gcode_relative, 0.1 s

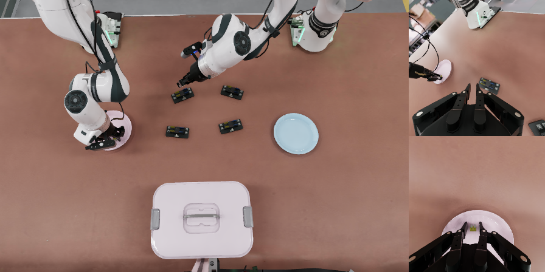R 509 -384 16, 0 -2 -100, 23 -97 2, 34. L 315 -89 146, -11 -60 -79, -70 61 -37, 18. Camera 869 28 1034, -35 -3 -94, -1 100 -2

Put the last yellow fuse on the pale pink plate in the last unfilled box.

T1 G91 G1 X0.0 Y0.0 Z0.0 A0.0 B0.0 C0.0 S0.0
T2 G91 G1 X0.0 Y0.0 Z0.0 A0.0 B0.0 C0.0 S17.7
